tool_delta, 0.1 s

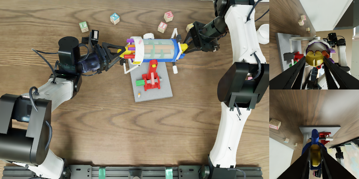R 214 724 400, -55 83 -11, 19 -1 -98, 22. L -23 692 362, 87 23 43, 24 -97 2, 45. Camera 856, 3 95 32, 100 -4 0

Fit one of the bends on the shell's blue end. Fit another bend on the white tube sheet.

R505500498500499501478 L499501499500500500455
